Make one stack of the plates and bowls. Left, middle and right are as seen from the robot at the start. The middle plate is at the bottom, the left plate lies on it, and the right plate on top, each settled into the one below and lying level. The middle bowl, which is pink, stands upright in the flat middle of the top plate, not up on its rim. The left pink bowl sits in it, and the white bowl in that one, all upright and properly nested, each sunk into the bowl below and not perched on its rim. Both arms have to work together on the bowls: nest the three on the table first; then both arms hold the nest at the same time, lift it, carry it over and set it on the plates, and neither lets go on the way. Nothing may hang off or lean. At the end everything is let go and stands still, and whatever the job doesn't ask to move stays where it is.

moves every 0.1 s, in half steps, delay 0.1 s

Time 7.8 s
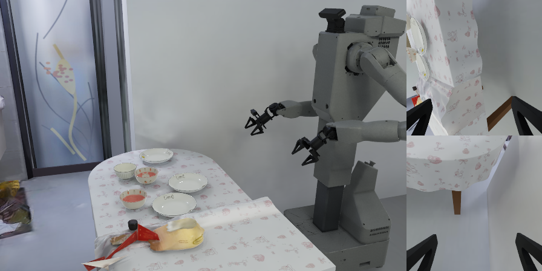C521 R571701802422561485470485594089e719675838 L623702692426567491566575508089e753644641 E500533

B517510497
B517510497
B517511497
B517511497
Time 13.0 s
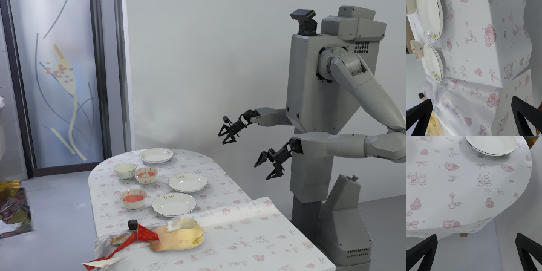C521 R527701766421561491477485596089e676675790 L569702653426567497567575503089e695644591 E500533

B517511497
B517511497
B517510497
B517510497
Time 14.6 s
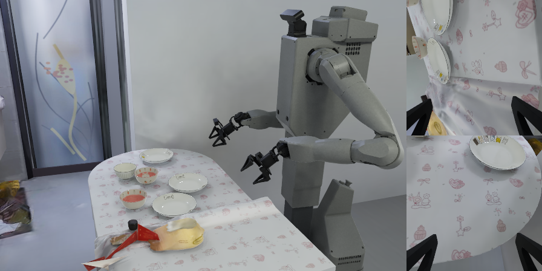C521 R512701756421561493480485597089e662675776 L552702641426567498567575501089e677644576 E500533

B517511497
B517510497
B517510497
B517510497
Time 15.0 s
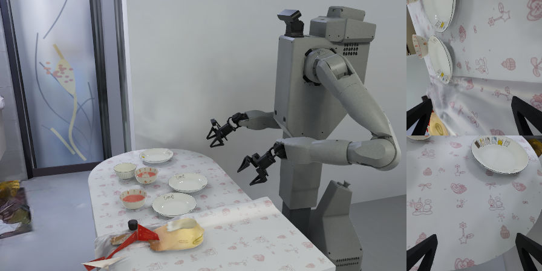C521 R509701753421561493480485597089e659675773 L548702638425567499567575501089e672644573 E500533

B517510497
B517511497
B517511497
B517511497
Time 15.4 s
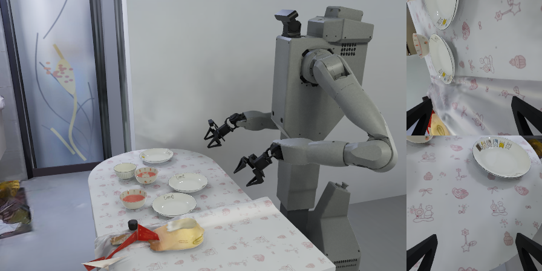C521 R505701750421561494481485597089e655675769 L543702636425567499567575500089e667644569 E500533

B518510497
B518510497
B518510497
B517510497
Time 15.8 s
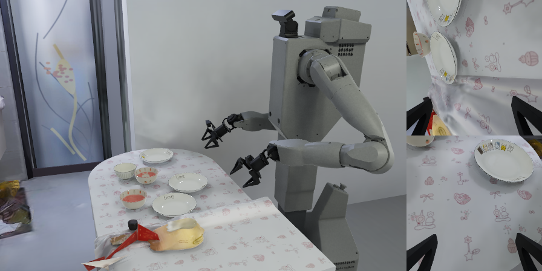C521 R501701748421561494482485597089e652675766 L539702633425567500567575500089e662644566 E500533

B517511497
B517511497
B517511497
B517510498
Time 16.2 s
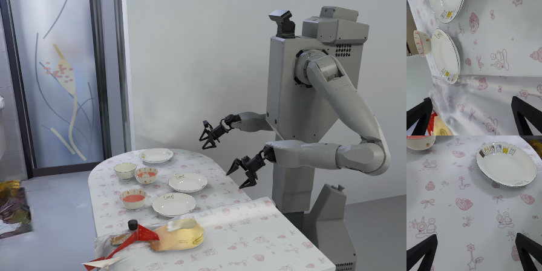C521 R498701745421561495482485597089e648675762 L535702630425567500567575500089e658644562 E500533

B517510497
B517510497
B517510497
B517511497
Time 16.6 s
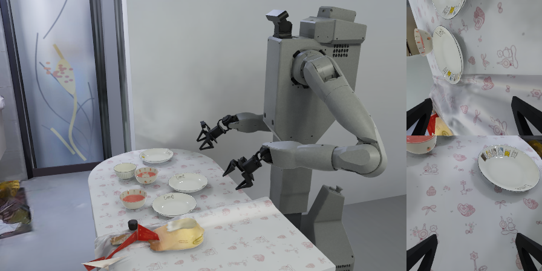C521 R494701743421561495483485597089e645675759 L530702628425567501567575499089e653644559 E500533

B517511497
B517511497
B517510497
B517510497
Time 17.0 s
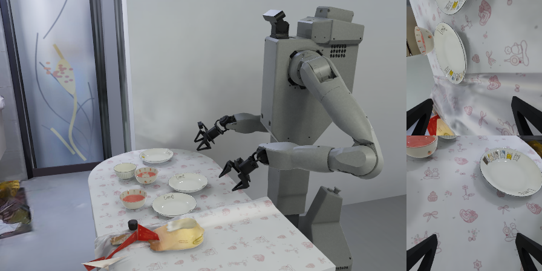C521 R490701740421561496483485597089e641675756 L526702625425567501567575499089e648644555 E500533

B517510497
B517510497
B517511497
B517511497
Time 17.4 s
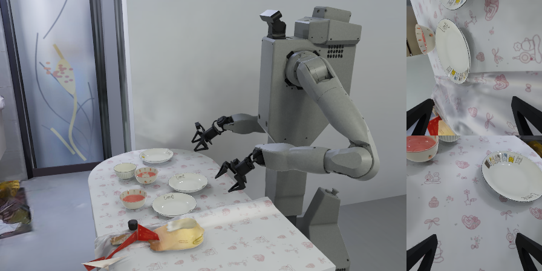C521 R487701738421561496484485598089e638675752 L522702622426567502567575498089e643644552 E500533

B518511497
B518510497
B518510497
B513508498
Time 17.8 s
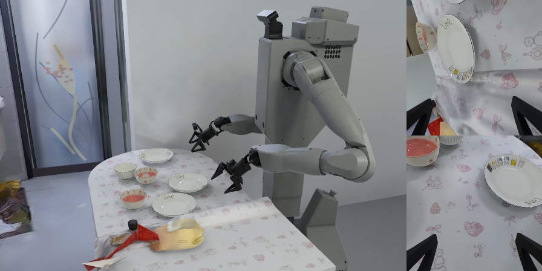C521 R483701736420561497485485598089e634675749 L517702620426567502567575498089e639644549 E500533

B508506499
B504503500
hold
hold
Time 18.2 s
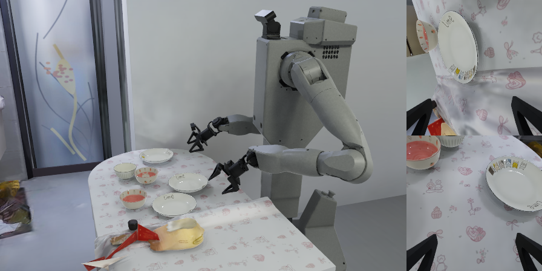C521 R481701734420561497485485598089e632675747 L515702618426567502567575498089e636644547 E499534

hold
E430618
E430618
E466575
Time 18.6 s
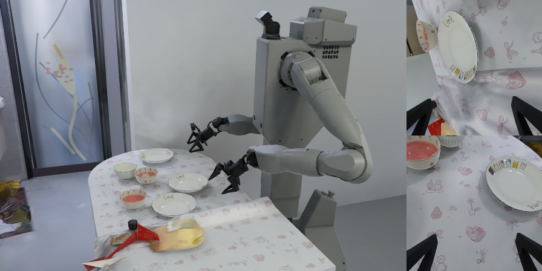C521 R481701734420561497485485598089e632675747 L515702618426567502567575498089e636644547 E492543

E499517
hold
hold
R497500508506492501460 L488510501500500500460
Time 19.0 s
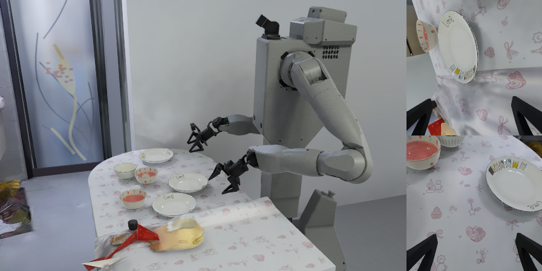C521 R481701734420561497485485598089e632675748 L515702618426567502567575498089e636645547 E486557

R494502517514486500460 L478524504500500500460
R488508541530470503460 L456546505500500500460
R483510562543460505477 L441558508500500500477e480562558
R480516573553446506493e458438694 L436556507500498500493e478562561
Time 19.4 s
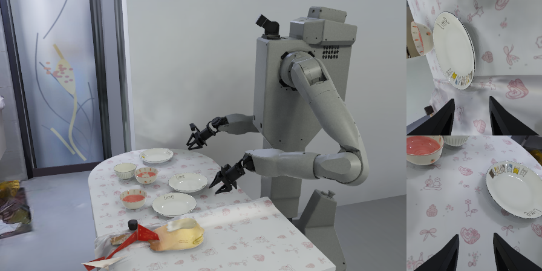C521 R479701737420559494475476594036e630674758 L510709619426567503567574497035e633649551 E486557

R477520587563436507500e445416715 L441548508
R479522589565436505500e442406707 L457532509
R480522581561440504500e442406687 L476512501
R479522583563438503500e435398680 L482506500
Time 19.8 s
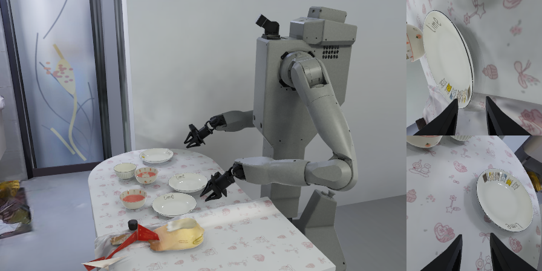C521 R476703745419558490459457580032e625667778 L500718620426567502567574498031e629659560 E486557

R480520579559442504500e439404659 L490504501
R480520581561440504500e434396652 L494502499
R484518572553448502500e441406629
R484518574555446502500e437400621 Le507502511
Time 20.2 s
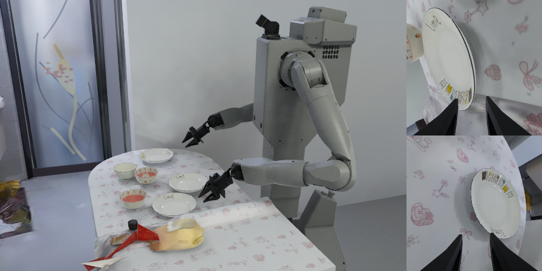C521 R473705753420558485444439557032e618658797 L499718619426567502567574497031e628659560 E486557

R487514564547454503500e446414598 Le509504511
R485516568549452503500e442410593
R488512556536464502500e453428569 L504500502
R486512558538462502500e451426564
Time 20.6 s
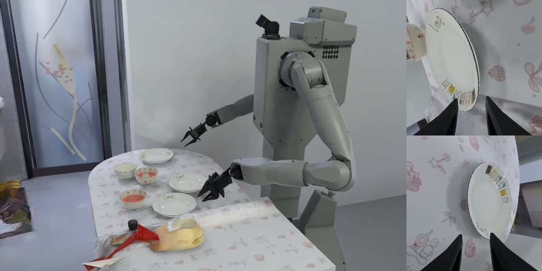C521 R470708763423561480436427523032e610646812 L498718620425567502566575498031e628660561 E486557

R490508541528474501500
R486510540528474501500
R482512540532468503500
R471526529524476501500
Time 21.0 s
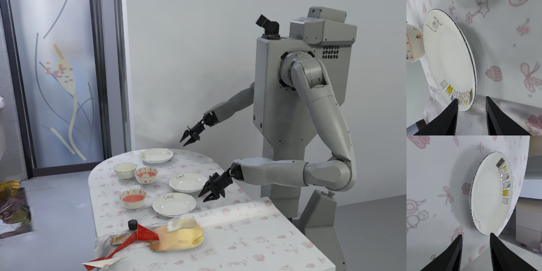C521 R469710770426564478435424497032e603636820 L498718620426567502567574498031e629660561 E486557

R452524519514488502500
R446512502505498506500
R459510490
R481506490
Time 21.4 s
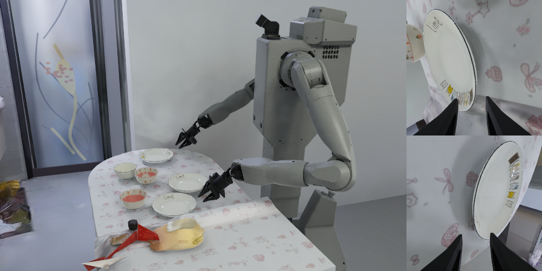C521 R461716773428566477437425480032e594637820 L498718620426567502567574498031e629660561 E486557

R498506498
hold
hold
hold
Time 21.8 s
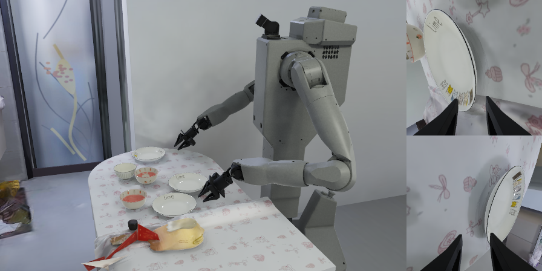C521 R460717772428566477437424481032e593639818 L498718620426567502567574498031e629660561 E486557

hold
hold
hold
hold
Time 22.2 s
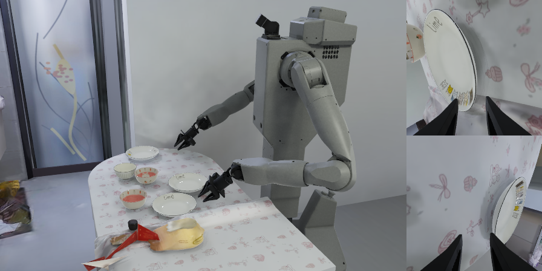C521 R460718772428566477437425481032e593639818 L498718620426567502567574498031e629660561 E486557

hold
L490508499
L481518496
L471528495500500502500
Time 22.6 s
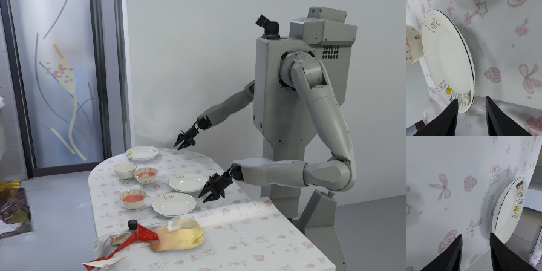C521 R460718772428566477437425481032e593639818 L498720620426568502568574498031e628661562 E486557

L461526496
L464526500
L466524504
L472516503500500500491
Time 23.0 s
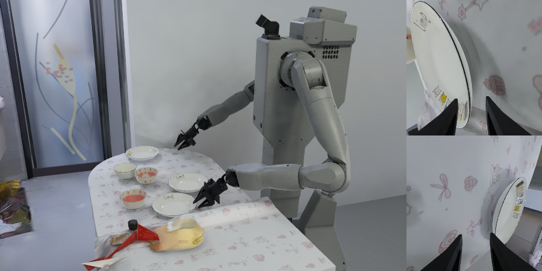C521 R460718772428566477437425481032e594639818 L492726619426567502567574497031e625664566 E486557

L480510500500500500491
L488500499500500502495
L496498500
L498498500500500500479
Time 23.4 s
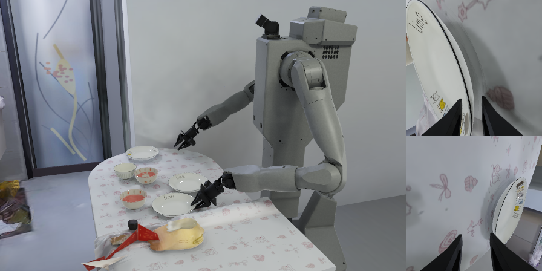C521 R460718772428566477437425480032e594639818 L489728619426567502567575497022e622666567 E486557

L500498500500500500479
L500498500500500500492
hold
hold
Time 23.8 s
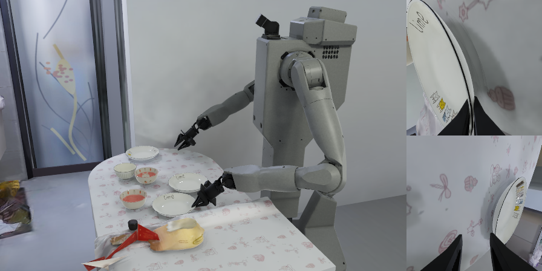C521 R460718772428566477437425480032e594639818 L489728619425566502566575497004e622666567 E486557

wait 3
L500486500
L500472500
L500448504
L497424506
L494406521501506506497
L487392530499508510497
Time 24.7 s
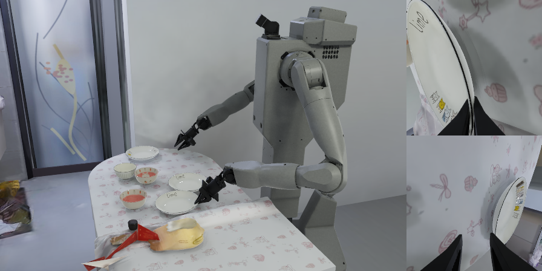C521 R460718772428566477437425480032e594639818 L492724622430571504571570498004e622664565 E486557

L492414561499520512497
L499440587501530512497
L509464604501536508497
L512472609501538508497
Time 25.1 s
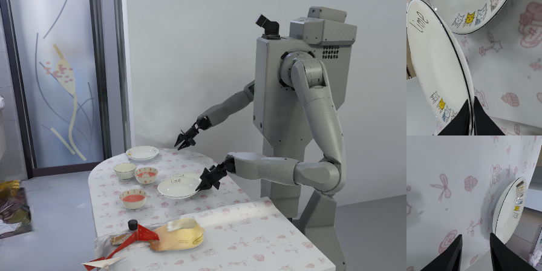C521 R460718772428566477437425480032e594639818 L493714632429569512569572489004e620663562 E486557

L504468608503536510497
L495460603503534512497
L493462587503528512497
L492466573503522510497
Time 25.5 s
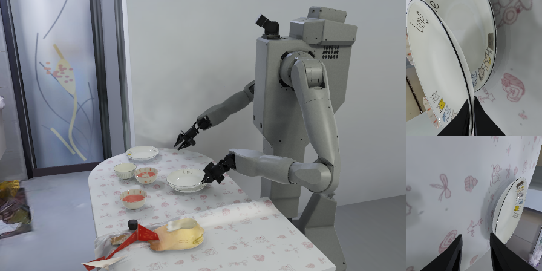C521 R460718772428566477437425480032e594639818 L500714656436570533563572469004e615665565 E486557

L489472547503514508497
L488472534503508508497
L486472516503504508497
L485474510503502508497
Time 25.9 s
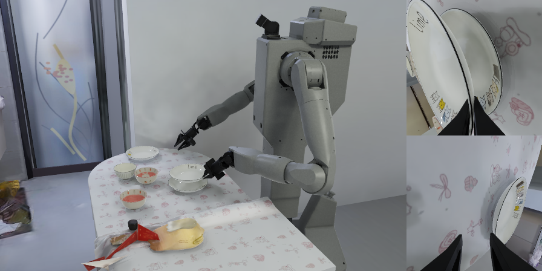C521 R460718772428566477437425480032e594639818 L501714664439569539559572464004e612666567 E486557

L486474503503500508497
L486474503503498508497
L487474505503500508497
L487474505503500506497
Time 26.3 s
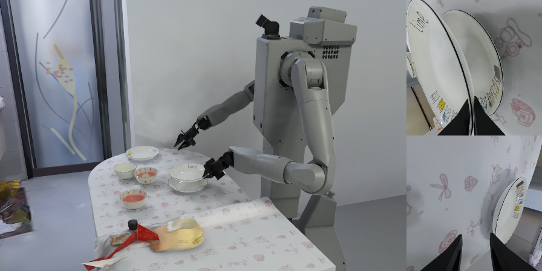C521 R460718772428566477437425480032e594639818 L501714664439569539558572463004e611667567 E486557

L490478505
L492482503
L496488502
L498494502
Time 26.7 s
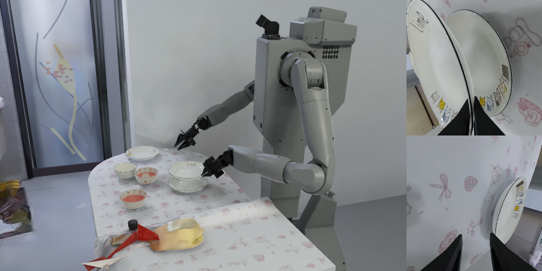C521 R460718772428566477437425480032e594639818 L500711665438567540557574464004e611667567 E486557

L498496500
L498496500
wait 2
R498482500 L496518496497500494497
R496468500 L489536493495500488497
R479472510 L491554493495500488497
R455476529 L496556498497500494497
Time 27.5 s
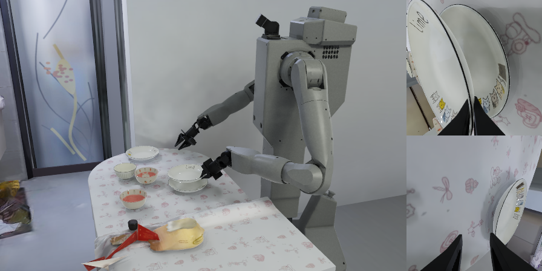C521 R461717772429567476436425480032e593639819 L498715664440571538560571463004e609668569 E486557

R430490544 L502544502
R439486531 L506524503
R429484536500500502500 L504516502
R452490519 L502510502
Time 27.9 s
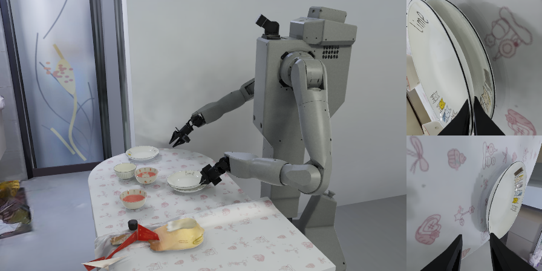C521 R451715780429567477436426479032e587640818 L497722664441572537561570462004e609669570 E486557

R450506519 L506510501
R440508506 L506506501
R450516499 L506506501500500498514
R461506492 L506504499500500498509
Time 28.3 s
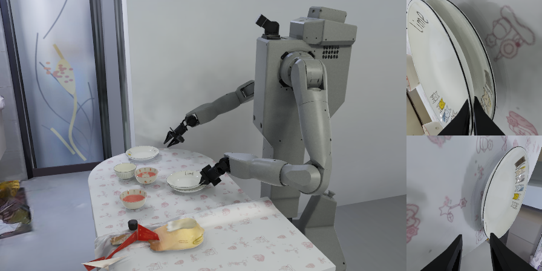C521 R442718784430568477436426479032e581643815 L497723664441571538560570463005e609669570 E486557

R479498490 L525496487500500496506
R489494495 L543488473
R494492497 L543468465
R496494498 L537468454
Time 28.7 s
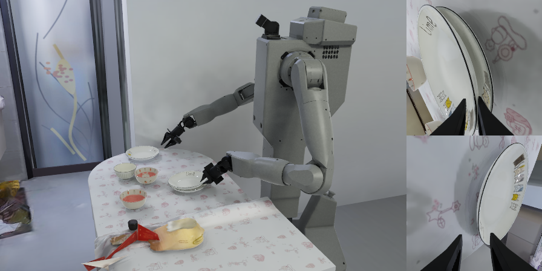C521 R439719783429567477436426479032e578646812 L501720664441571539560571463013e611667568 E486557

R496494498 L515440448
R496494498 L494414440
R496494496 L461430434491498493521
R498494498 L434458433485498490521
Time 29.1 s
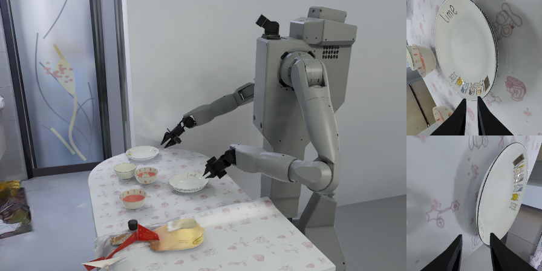C521 R439719783429567477436426479032e578646812 L502707655441571539561570463017e612661560 E486557

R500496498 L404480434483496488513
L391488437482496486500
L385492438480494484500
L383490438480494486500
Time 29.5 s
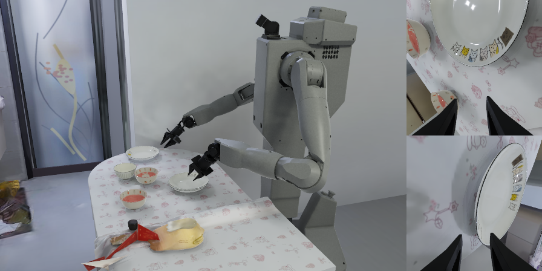C521 R438719783429567477437426479032e578646812 L485703642447580529568560457033e598660559 E486557

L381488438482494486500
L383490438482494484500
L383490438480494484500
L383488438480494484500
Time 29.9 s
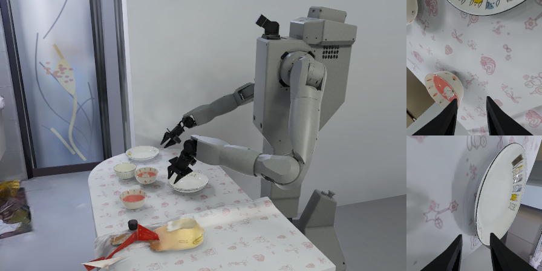C521 R438719783429567477437426479032e578646812 L462702630455588516574547452033e579659563 E486557

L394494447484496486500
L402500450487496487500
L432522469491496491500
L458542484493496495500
